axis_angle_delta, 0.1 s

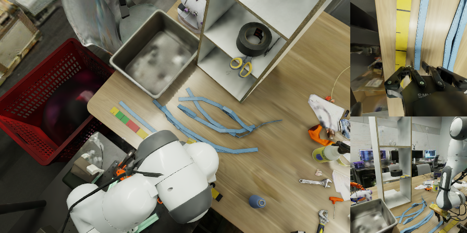R 374 -132 15, -1 -1 -100, 99 11 -1, 32. Camera 224 -94 1320, 19 15 -97, 64 -77 1

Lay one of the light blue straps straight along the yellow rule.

position: 0.1 0.1 -0.6; rotation: 0.47 -0.32 0.83 1.1; gripper: 3.2
